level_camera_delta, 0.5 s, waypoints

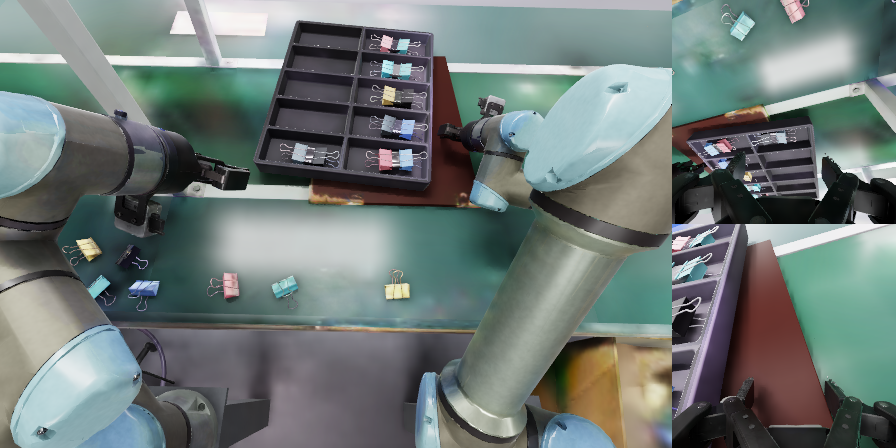R 339 726 626, -5 78 62, 96 20 -18, 74. L -176 436 315, 21 82 53, -93 0 36, 80. Camera 748, 1 90 44, 100 -1 0

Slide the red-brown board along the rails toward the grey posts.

R481498503500500500499 L500500500500500500501
